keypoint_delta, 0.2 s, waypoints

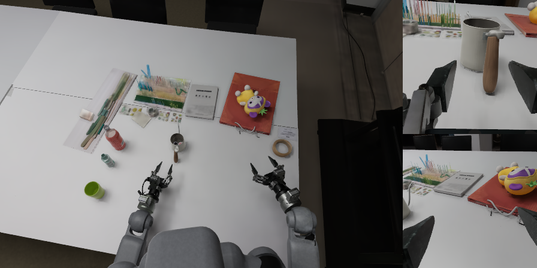R 243 1023 396, -36 26 89, 93 2 37, 88. L -197 1155 428, 29 16 95, 96 -7 -28, 55. Camera 1238, -2 89 46, 100 2 0

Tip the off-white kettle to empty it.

L510507505496499500505498498
